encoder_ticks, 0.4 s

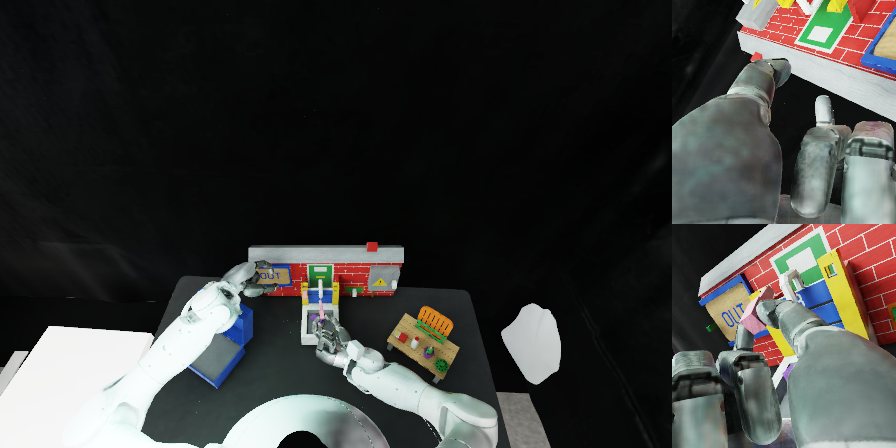R joints 50 -37 9 85 84 12 -20, 489 -9 162, 79 34 52, 25 -94 24, 11, tips -47 -82 195, -45 -100 194, -26 -72 102, -8 -80 92, 10 -88 83. L joints 49 -55 50 108 -80 6 -32, 536 148 300, 30 -66 -69, 93 37 5, 36, tips -47 75 194, -46 119 194, -23 77 100, -6 82 91, 13 89 80. Camera -47 -36 1183, 68 -1 -73, 2 -100 3
2617,1632,2145,3014,3006,2180,1821,11,-47,-82,195,-45,-100,194,-26,-72,102,-8,-80,92,10,-88,83,2607,1420,2613,3273,1135,2118,1683,36,-47,75,194,-46,119,194,-23,77,100,-6,82,91,13,89,80

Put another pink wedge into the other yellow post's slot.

2600,1625,2203,2992,3151,2139,1816,0,-47,-82,195,-45,-100,194,-26,-72,102,-8,-80,92,10,-88,83,2350,1315,2712,3301,1180,1753,1735,38,-47,75,194,-45,119,194,-23,77,100,-6,82,90,13,89,80
